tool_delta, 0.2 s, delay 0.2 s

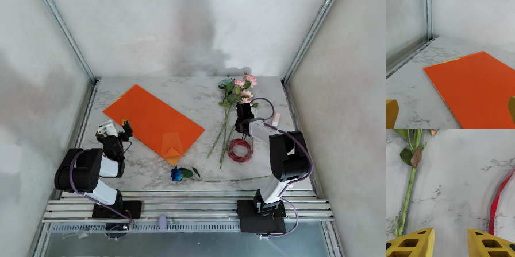R 273 911 549, 24 84 49, 94 -7 -34, 29. L -364 843 512, -31 16 94, 94 -13 33, 93. Camera 967, 1 86 51, 100 -1 0

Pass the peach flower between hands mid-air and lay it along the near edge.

R499461471499530510494 L500500500500500500500
